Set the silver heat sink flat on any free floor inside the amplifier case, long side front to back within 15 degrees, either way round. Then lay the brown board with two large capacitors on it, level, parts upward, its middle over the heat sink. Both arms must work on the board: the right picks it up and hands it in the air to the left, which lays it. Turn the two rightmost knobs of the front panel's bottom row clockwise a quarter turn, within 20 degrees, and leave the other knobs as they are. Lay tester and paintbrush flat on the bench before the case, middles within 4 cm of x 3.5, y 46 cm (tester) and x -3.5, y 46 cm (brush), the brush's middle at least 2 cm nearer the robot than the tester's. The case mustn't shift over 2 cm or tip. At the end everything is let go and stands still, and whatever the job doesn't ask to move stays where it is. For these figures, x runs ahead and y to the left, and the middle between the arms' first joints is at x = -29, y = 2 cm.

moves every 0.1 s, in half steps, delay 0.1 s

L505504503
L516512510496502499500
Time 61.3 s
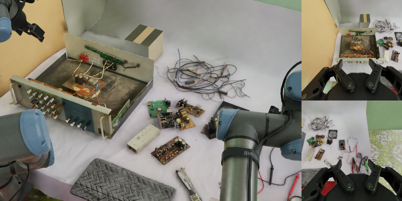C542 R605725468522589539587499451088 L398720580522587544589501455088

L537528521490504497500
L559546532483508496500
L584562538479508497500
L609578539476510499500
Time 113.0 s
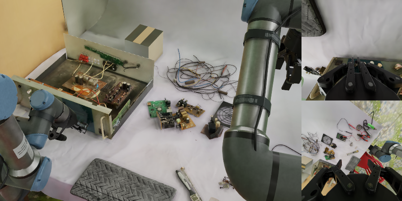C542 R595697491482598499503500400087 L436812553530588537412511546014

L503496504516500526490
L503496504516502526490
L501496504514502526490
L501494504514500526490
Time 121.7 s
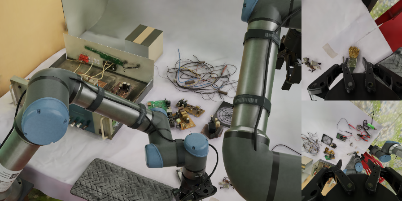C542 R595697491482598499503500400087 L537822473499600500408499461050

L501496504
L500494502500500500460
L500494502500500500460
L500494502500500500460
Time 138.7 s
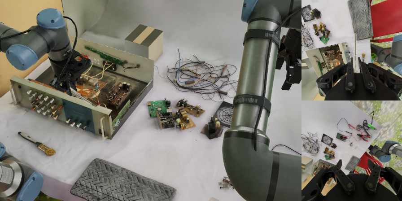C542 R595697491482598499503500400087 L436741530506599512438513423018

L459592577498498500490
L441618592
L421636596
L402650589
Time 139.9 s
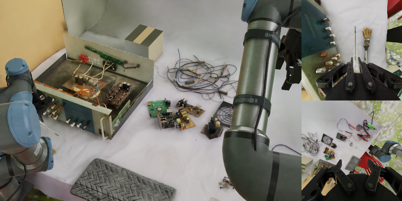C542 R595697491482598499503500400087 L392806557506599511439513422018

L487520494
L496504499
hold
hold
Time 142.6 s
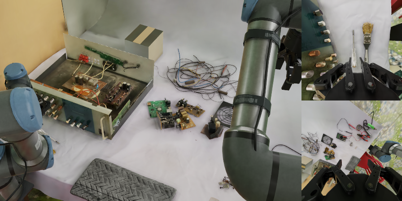C542 R595697491482598499503500400087 L389809558506599511439512422029

L479374493494490503500
L475374496494490503540
L477374495492490503540
L475372496492490503540
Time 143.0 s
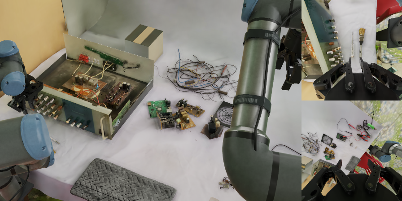C542 R595697491482598499503500400087 L385786556504600508443509418037

L477372495493490505540
L475374494494490503532
L477374493492490503519
L477380495492490503507
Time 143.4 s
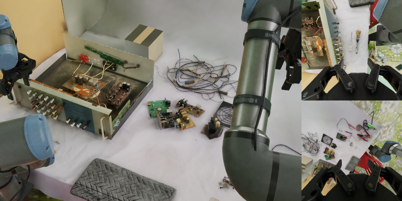C542 R595697491482598499503500400087 L381762555502600503448504415085

L479384497492490503500
L486430498496494503500
L494470499
hold
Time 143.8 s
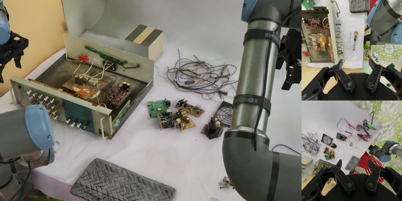C542 R595697491482598499503500400087 L378745555500600500453500412088

hold
hold
hold
hold
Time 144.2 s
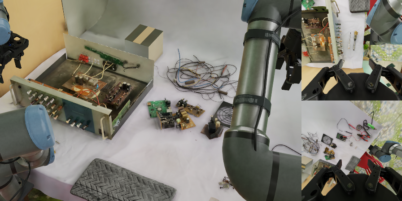C542 R595697491482598499503500400087 L378745554500600500452500412088

hold
hold
hold
hold
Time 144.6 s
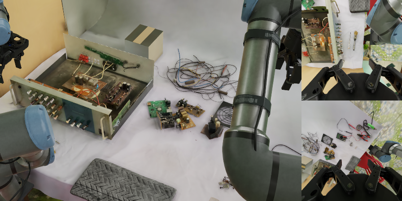C542 R595697491482598499503500400087 L378745554500600500452500412088

hold
hold
hold
hold
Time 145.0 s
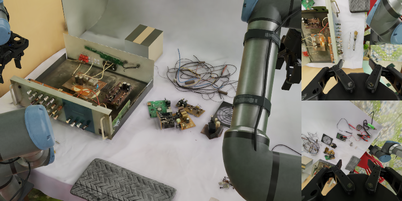C542 R595697491482598499503500400087 L378745554500600500452500412088

done
